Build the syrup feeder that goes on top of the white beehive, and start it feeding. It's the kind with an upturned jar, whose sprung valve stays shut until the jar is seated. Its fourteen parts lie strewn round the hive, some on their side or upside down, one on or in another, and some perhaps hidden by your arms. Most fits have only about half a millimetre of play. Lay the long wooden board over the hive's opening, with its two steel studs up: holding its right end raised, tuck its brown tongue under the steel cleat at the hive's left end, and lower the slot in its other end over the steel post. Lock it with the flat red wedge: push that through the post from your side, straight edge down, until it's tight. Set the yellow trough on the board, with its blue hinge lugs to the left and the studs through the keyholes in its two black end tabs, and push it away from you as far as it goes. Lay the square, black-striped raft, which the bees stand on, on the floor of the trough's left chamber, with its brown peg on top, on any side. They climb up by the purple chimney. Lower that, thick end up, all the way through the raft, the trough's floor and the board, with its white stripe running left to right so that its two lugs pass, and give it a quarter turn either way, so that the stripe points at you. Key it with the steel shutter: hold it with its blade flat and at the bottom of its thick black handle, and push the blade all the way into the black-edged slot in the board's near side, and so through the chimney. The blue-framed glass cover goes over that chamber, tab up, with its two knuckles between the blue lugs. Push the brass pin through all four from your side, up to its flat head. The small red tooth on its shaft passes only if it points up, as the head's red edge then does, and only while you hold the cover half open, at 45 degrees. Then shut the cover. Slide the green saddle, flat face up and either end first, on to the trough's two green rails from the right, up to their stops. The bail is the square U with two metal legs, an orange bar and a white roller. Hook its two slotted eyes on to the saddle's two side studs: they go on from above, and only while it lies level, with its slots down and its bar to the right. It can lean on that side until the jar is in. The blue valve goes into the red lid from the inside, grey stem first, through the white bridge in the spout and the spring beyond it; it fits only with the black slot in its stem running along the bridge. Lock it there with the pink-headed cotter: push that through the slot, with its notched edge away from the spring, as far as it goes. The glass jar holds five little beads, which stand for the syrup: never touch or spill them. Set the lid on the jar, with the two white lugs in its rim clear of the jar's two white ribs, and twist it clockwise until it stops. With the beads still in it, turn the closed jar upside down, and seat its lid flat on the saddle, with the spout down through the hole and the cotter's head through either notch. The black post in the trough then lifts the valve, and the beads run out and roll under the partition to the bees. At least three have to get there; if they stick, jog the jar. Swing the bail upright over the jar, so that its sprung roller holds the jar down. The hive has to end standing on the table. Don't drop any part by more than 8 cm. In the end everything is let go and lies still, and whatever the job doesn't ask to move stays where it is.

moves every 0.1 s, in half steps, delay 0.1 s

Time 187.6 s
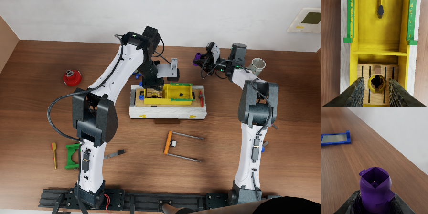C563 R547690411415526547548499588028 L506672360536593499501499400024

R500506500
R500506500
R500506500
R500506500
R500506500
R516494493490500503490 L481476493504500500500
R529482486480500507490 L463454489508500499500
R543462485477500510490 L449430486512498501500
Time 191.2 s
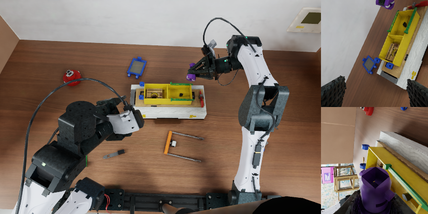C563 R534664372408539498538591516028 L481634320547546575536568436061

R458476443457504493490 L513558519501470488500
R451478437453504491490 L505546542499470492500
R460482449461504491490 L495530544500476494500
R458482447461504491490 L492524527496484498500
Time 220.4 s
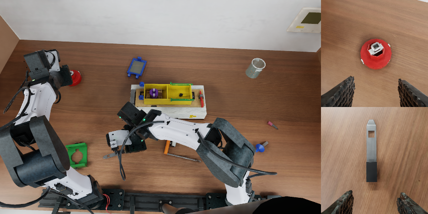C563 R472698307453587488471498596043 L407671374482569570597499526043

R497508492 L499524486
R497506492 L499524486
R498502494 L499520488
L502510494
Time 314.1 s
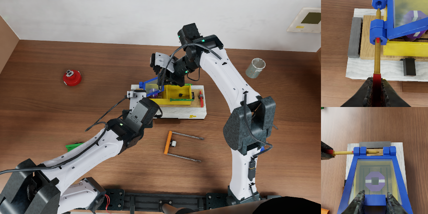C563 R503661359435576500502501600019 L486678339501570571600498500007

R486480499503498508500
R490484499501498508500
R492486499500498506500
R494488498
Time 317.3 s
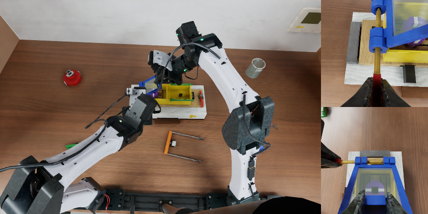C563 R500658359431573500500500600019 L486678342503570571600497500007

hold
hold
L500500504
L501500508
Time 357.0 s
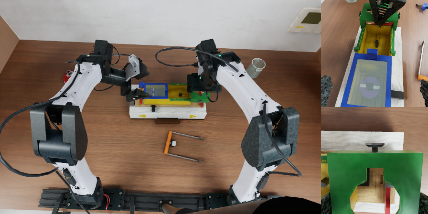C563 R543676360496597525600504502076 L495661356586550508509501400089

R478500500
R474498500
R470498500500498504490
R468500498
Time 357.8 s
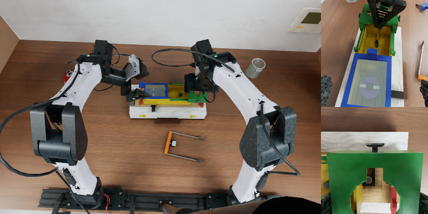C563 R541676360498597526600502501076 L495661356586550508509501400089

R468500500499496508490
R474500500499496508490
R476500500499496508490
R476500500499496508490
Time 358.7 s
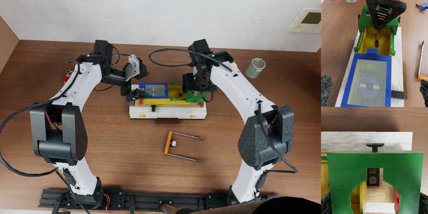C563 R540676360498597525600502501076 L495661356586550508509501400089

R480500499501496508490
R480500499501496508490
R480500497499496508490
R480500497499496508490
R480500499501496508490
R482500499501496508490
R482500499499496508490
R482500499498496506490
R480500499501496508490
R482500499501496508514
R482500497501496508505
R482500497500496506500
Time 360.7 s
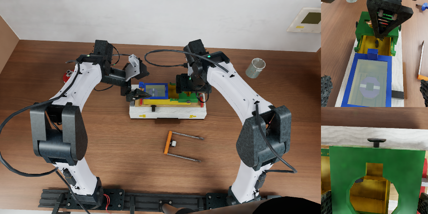C563 R533675358490597524599509505081 L495661356586550508509501400089

R519502509505510482500
R511502507505510484500
R503502508503508486500
R496500504503506488500
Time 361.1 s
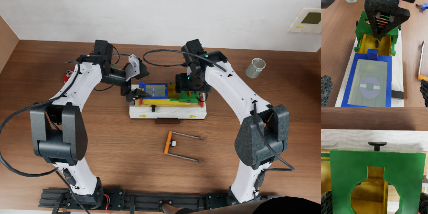C563 R533675359494597524600506503081 L495661356586550508509501400089

R494498506503506490500
R490498503503504492500
R484498503503504492500
R480498503504504494500
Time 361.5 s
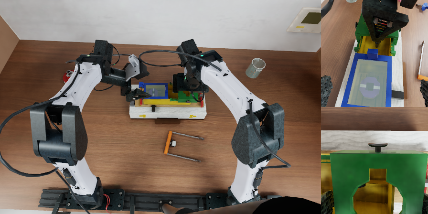C563 R531676359497597525600503501081 L495661356586550508509501400089

R480498503502504494500
R482496503502504494500
R490496505504504494500
R492496505504504496500
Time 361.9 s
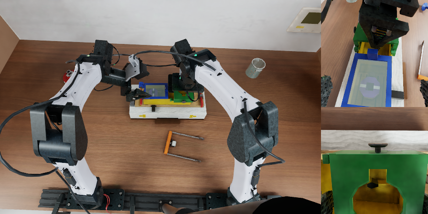C563 R527676359497597524600502501081 L495661356586550508509501400089

R492496505504502496500
R492496505504502494500
R492496505504502494500
R494496504504502494500
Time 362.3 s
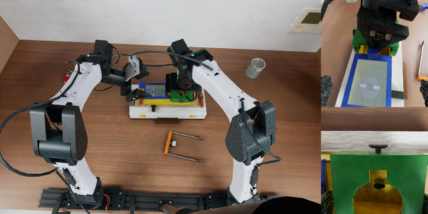C563 R525676360497597524600503501081 L495661356586550508509501400089

R490496505504502496500
R490496505
R490496505
R490496505
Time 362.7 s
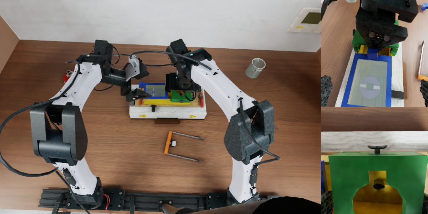C563 R525676360499597524600501500081 L495661356586550508509501400089

R490494505
R490496503
R490494503
R490494503
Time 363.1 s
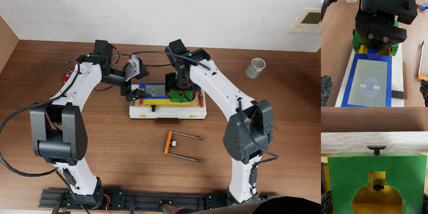C563 R525676360501597525600499499081 L495661356586550508509501400089

R490494503
R490494503
R490494503
R492494503
R492494501
R492494501
R492496501
R496494502 L479500489494486504500
R500494502 L461500481489470509500
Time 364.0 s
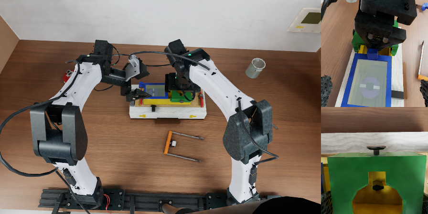C563 R525676360502597525600498499081 L495661356586550508509501400089

R502494504 L443500466483458513500
R506496504 L437498460479450514500
R508492503502500504505 L437502458479448516500
R510488503502500504505 L437510458475446516500
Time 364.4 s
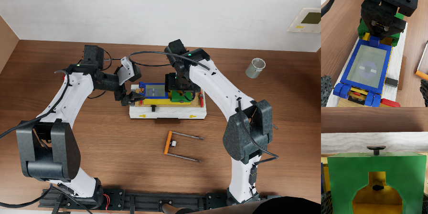C563 R525676360502597525600498499081 L489660353582554520524498403089

R510480499 L435514459475446516500
R506472496 L433516463475444516500
R505458490 L431516463477444516500
R505450484 L431518461475444518500
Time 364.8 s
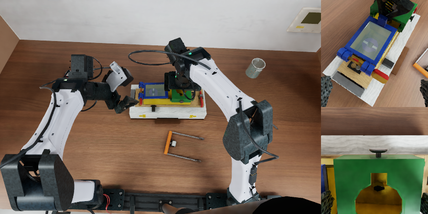C563 R525674361501597526600499500085 L478659346569563535551492414089

R508442473500492500500 L431520459475444518500
R508432467500484500500 L431522459475444518500
R511446457498470496500 L429522459477444518500
R511456455498458496500 L427522457477444518500
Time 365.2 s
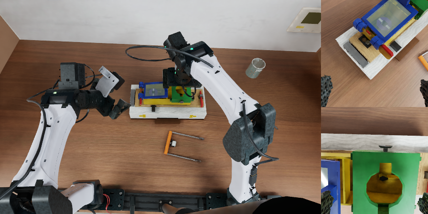C563 R523667360499596527600501503086 L471658341556571543569489429089

R517472453495452492492 L427522457477444518500
R523482452495448488492 L427520457479444518500
R535492455497448484492 L427520459479442518500
R539500455497448482500 L425520457479442518500
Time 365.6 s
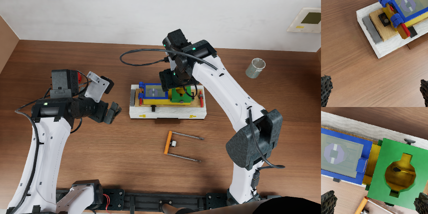C563 R518661355488596526595504530077 L460658333536580548587489452089

R541508453495448482494 L425522457479442520500
R541510453495448482500 L423518457479444520500
R543512461495464482500 L442514470485458515500
R543512463495468482500 L444510476489460515500
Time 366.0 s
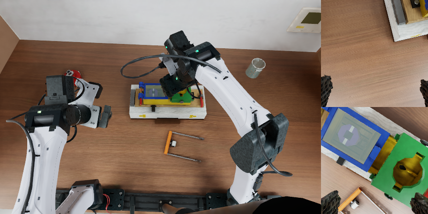C563 R517660351483596523585502552071 L452659327520586546596491474089

R543514463495470482500 L448504478491464515500
R543514463495472484500 L450500476493464515500
R546514467495480484500 L459496483497472514500
R546514465495476484500 L469494490501480512500
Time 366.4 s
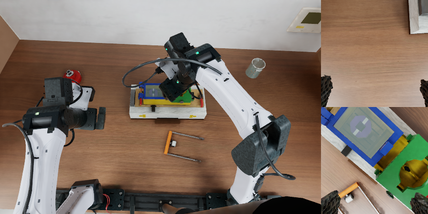C563 R516660348481596521574500567071 L446661323508591542600496492089

R544516465495472484500 L477494494501486508500
R543516463495470484500 L482494495500490506500
R541516463495470484492 L484494497502492506500
R543516461495472484492 L486492499502494506500
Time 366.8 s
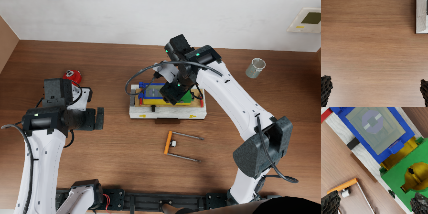C563 R515660346479596518564499577071 L445661322505591541600497496089

R543518461495472484500 L486492499502494506500
R544518465495476484500 L488492499502494506500
R546516471495486484500 L492494501502496504500
R546516477493494486500 L496496500
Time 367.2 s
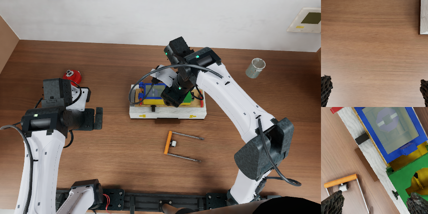C563 R514660343478596516550498586063 L443661322502591542600499498089

R549514478493500486500
R549514478493502486500
R549514480493504486500
R541510489497504488500
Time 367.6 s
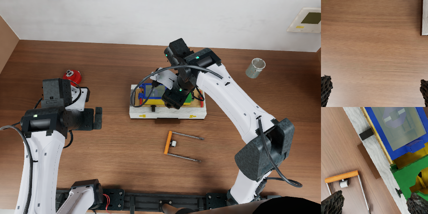C563 R515661340479597513547499588063 L443661322501591542600500499089

R532508498499504492500
R524506502500504494500
R516504503
R506502500
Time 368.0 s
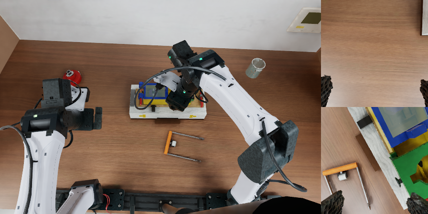C563 R519662339482598512548497588063 L443661322501591542600500499089

hold
hold
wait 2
R497504490500484498495
R495508480500468498495
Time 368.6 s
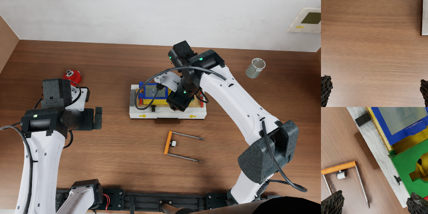C563 R520662339483598512548497588062 L443661322501591542600500499089

R490512473498454498494
R486512469498448498500
R482514467498444500494
R481516465498442500500
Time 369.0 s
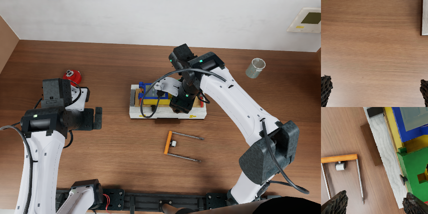C563 R521664336484598508531497595054 L443661322501591542600500499089

R477516464498438500500
R473516462498438502500
R473520462498438502500
R473520462498438502500
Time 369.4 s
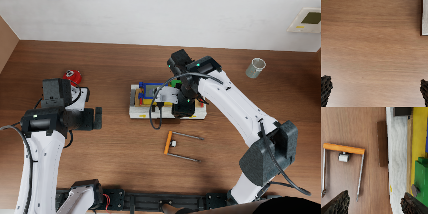C563 R520667333485599504508497600051 L443661322501591542600500499089

R473522464498438502492
R473524464498438502492
R473526464498438502492
R473528466498438504495
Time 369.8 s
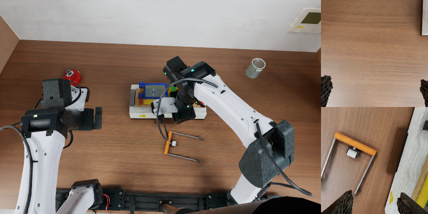C563 R519671327487599497476500597043 L443661322501591542600500499089

R474530468498440504494
R475532466498440504500
R475534466498440502500
R475536466496440502500
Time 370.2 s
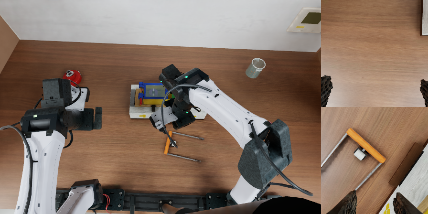C563 R518675323489599493453501588036 L443661322501591542600500499089

R476538468496440502500
R476544468496440500500
R477552466496438500500
R479558465496440498500
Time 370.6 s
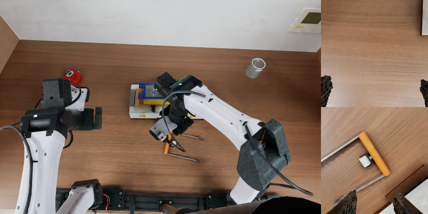C563 R516680317491599490428501569036 L443661322501591542600500499089

R483564465494442496500
R484564469494448494500
R488560475494456494500
R491556481496468494500
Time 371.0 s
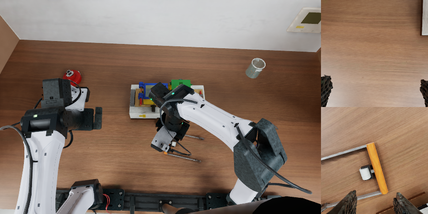C563 R514687313494599487412501548036 L443661322501591542600500499089

R493550486496478496500
R493548488496486496500
R493544488494490494500
R493542486494492494500
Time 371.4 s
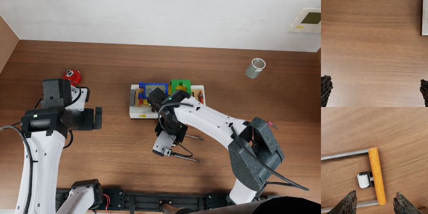C563 R514691311495599487408501539036 L443661322501591542600500499089

R491542487496492494500
R493542486496492496500
R493538488494492494500
R495532488494494494500
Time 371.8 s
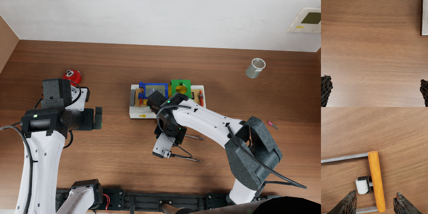C563 R513694311496599487407501537036 L443661322501591542600500499089

R493528490494494496500
R493524490496496496500
R493524490496496496500
R493522490496496496500
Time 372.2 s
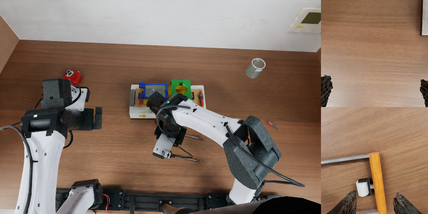C563 R514695311496599487407502537036 L443661322501591542600500499089

R493522492496496496500
R495518492496496496500
R498512496
R498504498
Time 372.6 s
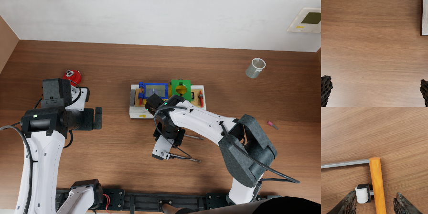C563 R513698310498599485406504535036 L443661322501591542600500499089

hold
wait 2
R498508500
R498516498
R500522496
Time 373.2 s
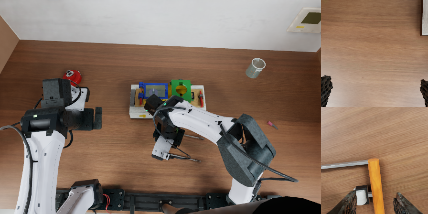C563 R512698310498599485406503535036 L443661322501591542600500499089

R501526492
R501526492
R503524492
R503522492
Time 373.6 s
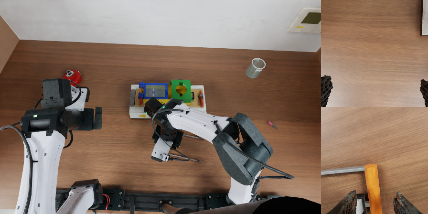C563 R512703309498599485406503534036 L443661322501591542600500499089

R504520494
R502516494
R502516494
R502516496
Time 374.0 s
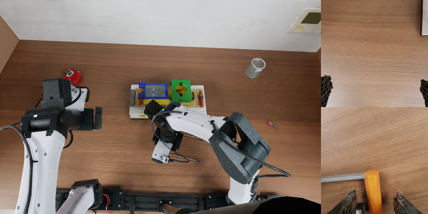C563 R512706309498599485406503533036 L443661322501591542600500499089

R504516494
R504510496
R504506496
hold
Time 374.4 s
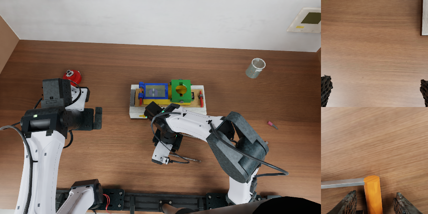C563 R512708308498599485406503533036 L443661322501591542600500499089

hold
hold
hold
R500500498498504500464
R500500500500504500464
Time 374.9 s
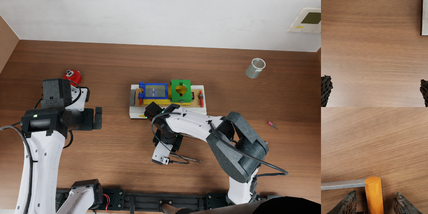C563 R512708308499599485406504533025 L443661322501591542600500499089

R500500500500502500486
R498500500500502502487
R498500498500500502487
R500476500
R500454500
R498432504500502502490
